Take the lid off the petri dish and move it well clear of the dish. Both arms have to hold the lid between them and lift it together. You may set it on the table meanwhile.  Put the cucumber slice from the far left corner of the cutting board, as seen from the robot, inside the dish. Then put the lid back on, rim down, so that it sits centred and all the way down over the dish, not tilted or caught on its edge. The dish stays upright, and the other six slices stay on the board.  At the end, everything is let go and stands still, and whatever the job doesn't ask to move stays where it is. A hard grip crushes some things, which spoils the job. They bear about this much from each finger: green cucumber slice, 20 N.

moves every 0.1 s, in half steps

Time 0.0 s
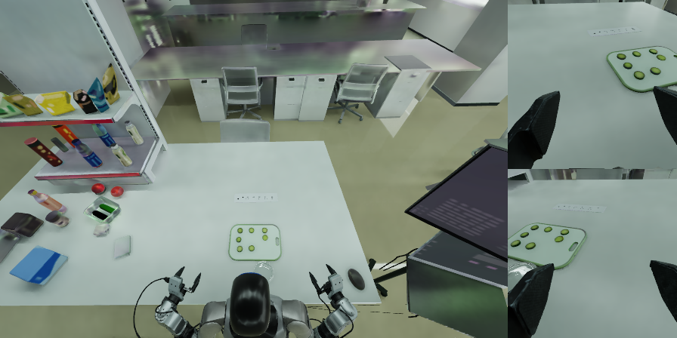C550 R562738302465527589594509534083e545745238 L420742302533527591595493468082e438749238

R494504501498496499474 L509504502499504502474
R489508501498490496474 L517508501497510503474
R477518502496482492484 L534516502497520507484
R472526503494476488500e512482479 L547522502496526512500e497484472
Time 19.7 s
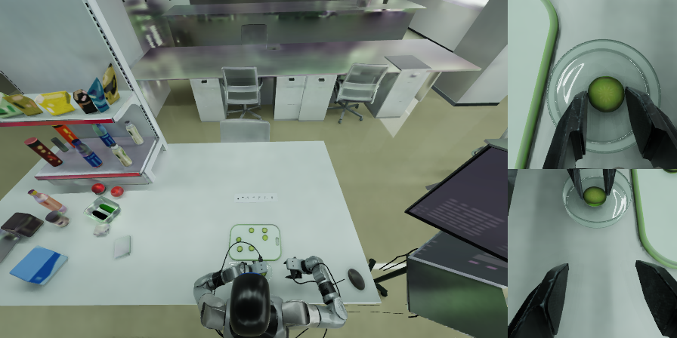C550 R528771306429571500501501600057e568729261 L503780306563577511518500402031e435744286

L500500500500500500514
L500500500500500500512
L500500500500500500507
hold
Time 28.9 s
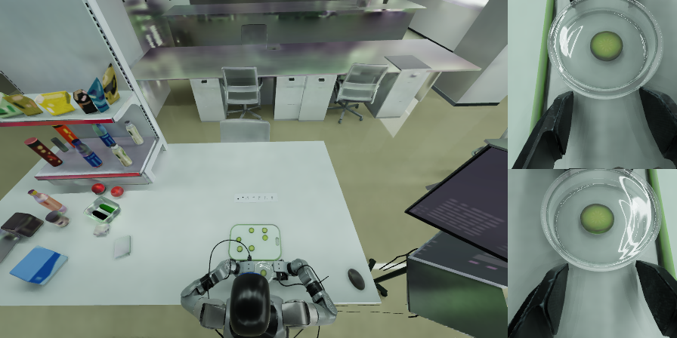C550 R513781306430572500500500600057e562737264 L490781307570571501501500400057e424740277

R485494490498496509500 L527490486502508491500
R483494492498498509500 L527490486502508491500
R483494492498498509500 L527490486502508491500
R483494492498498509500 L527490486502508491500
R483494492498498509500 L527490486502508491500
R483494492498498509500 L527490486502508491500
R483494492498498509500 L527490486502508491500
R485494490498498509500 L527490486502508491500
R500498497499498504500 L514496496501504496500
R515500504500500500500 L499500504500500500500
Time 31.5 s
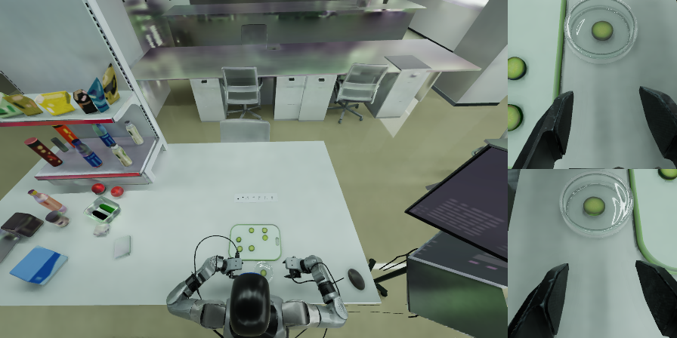C550 R527769307429571500501501600057e569729261 L476769307571571500501499400057e414729272

hold
hold
hold
hold
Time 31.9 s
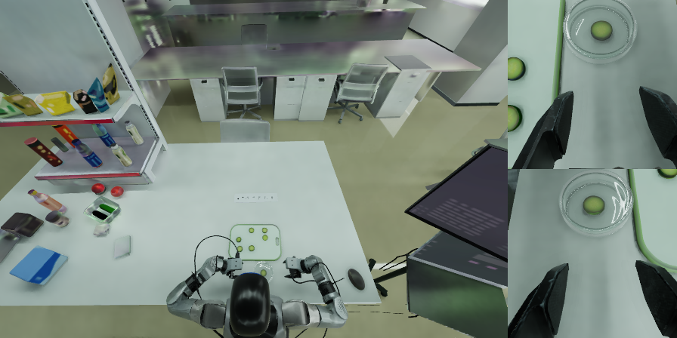C550 R527769307429571500502502600057e569729261 L476769307570571500501499400057e415729272

hold
hold
hold
hold
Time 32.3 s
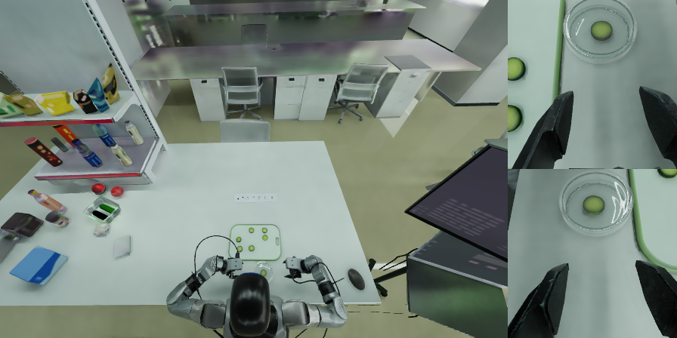C550 R527769307429571500502502600057e569729261 L476769307570571500500500400057e415729272

hold
hold
hold
hold
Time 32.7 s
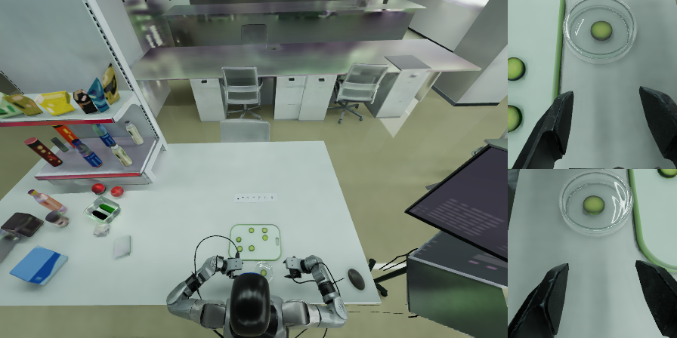C550 R527769307429571500502502600057e569729261 L476769307571571500500500400057e415729272

hold
hold
hold
hold
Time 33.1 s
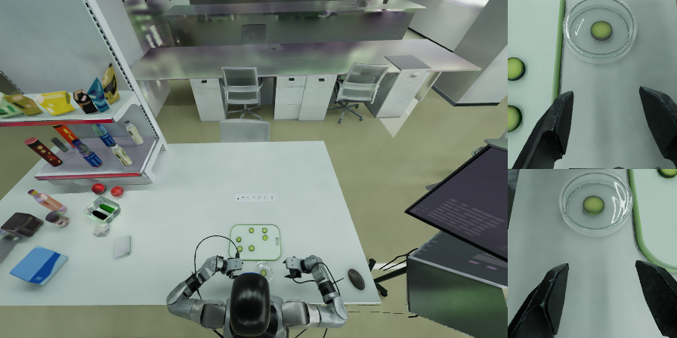C550 R527769307429571500502502600057e569729261 L476769307571571500500500400057e415729272

done
